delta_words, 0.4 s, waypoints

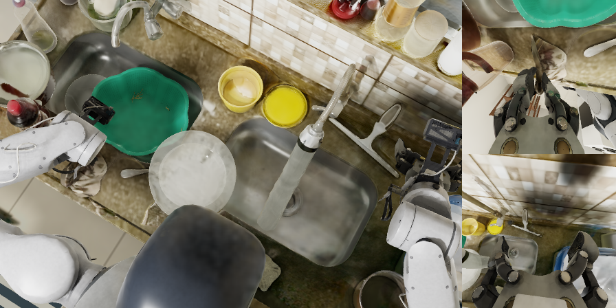R 392 1087 316, 31 59 75, 93 -1 -37, 121. L -363 1329 379, -23 96 14, 82 27 -50, 9. Camera 1416, 0 96 28, 100 0 0

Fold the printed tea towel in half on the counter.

L right 8 down 9 near 6 tipaway 1 tipleft 2 close 9
